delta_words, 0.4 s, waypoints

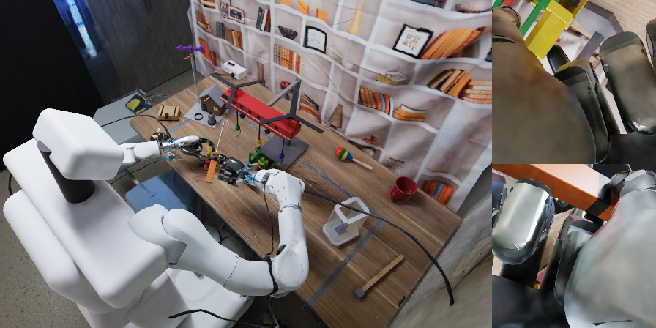R -121 929 732, -92 -24 30, 18 -96 -21, 13, tips -39 -150 239, -39 -173 240, -18 -139 143, 9 -133 147, 29 -139 138. L -163 1075 866, 80 35 -50, 53 0 85, 33, tips -14 153 233, -15 193 232, 1 151 133, 23 148 131, 42 154 122. Camera 1185, 0 80 60, 100 0 0

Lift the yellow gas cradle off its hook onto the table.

R right 20 down 7 near 20 tipaway 1 ccw 4 tipright 4 close 13t500500500i500501500 L left 14 up 6 away 9 tipaway 0 open 4t500501500i500499500
